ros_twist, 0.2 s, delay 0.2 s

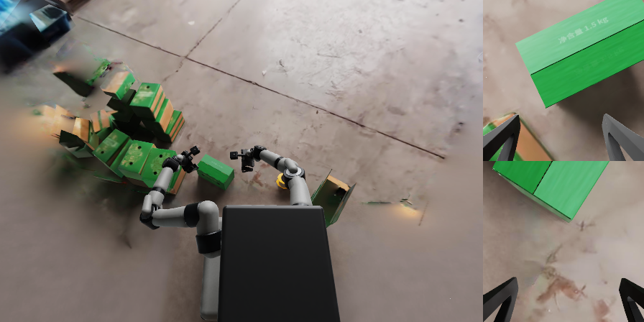R 506 42 190, -1 32 -95, 100 4 0, 89. L 493 333 222, 29 -41 -86, -83 -56 -1, 72. Camera -157 31 1484, 47 2 -88, 2 -100 -1

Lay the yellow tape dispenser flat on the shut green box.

right_twist: {linear: {x: -0.017, y: -0.148, z: -0.013}, angular: {x: -0.27, y: 0.02, z: -0.06}}
right_gripper: {position: 0.090}
left_twist: {linear: {x: -0.087, y: -0.010, z: 0.077}, angular: {x: -0.10, y: -0.08, z: 0.15}}
left_gripper: {position: 0.072}
